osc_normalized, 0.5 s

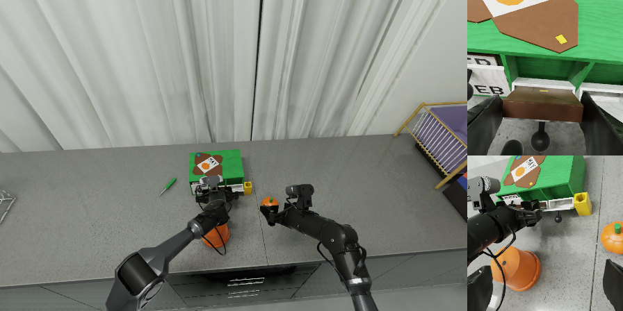R 287 -173 230, 68 48 -56, 25 -86 -44, 85. L 458 4 84, 79 2 -61, 4 -100 3, 58. Camera -50 -27 854, 66 -4 -75, -7 -100 0

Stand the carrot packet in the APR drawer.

[0.000, 0.000, 0.000, 0.000, 0.000, 0.000, -0.72, 0.000, -0.002, 0.000, -0.001, 0.004, -0.002, -0.02]
